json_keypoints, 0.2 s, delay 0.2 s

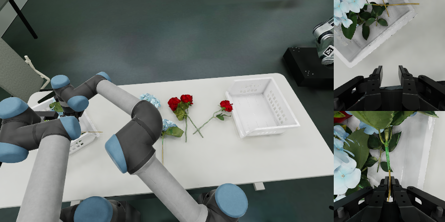R 502 464 83, -11 14 -98, 56 -81 -18, 4. L 278 439 231, 0 0 -100, -11 -99 0, 30. Camera -99 -19 976, 57 -4 -82, -9 -100 -2
{"right": {"points": [514.8, 446.7, 201.3, 495.1, 473.8, 85.4, 508.7, 454.3, 81.1]}, "left": {"points": [278.0, 439.5, 351.1, 274.9, 414.5, 231.2, 280.2, 464.0, 231.0]}}

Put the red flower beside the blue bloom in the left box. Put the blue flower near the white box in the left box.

{"right": {"points": [515.3, 444.6, 204.7, 488.2, 482.7, 91.4, 516.3, 442.2, 82.2]}, "left": {"points": [277.9, 439.6, 351.1, 274.9, 414.6, 231.2, 280.3, 463.9, 231.0]}}
